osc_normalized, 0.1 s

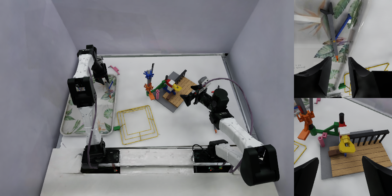R 311 -174 193, 76 63 -15, 64 -77 2, 82. L 456 318 91, 17 -19 -97, 23 -95 23, 32. Camera -173 54 959, 50 0 -87, -1 -100 0

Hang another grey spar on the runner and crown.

[0.000, 0.002, -0.002, 0.000, 0.000, 0.000, -1.00, -0.007, 0.004, -0.016, 0.012, 0.033, 0.008, 0.25]
